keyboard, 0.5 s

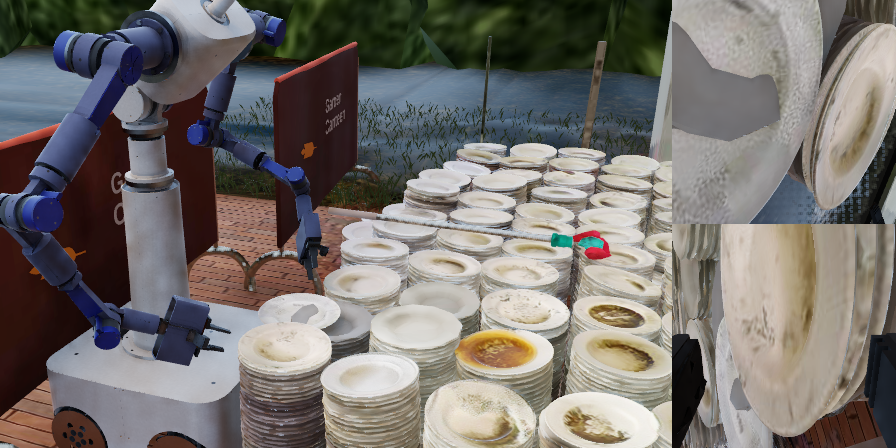R -275 862 1548, 83 43 35, -36 90 -25, 40. L -68 843 1926, 13 61 -78, 20 -79 -58, 64. Camera 1411, 0 34 94, 100 0 0

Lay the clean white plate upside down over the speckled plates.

L> d30 r72 w117 k1 e3 l5 x1
